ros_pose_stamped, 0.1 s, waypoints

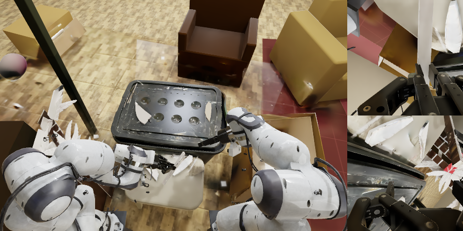R 382 -194 188, 0 76 -65, -49 56 67, 88. L 275 -31 132, 0 -78 -62, 84 35 -43, 15. Camera -95 -40 1177, 56 0 -83, -1 -100 -1
right_pose: {position: {x: 0.3820, y: -0.1942, z: 0.1882}, orientation: {x: -0.229, y: 0.878, z: 0.407, w: 0.104}}
right_gripper: {position: 0.0878}
left_pose: {position: {x: 0.2751, y: -0.0306, z: 0.1323}, orientation: {x: 0.427, y: 0.793, z: -0.381, w: 0.207}}
left_gripper: {position: 0.0154}

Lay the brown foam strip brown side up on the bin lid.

right_pose: {position: {x: 0.3632, y: -0.1769, z: 0.1837}, orientation: {x: -0.220, y: 0.841, z: 0.478, w: 0.124}}
left_pose: {position: {x: 0.2876, y: -0.0237, z: 0.1443}, orientation: {x: 0.376, y: 0.782, z: -0.447, w: 0.217}}
left_gripper: {position: 0.0007}
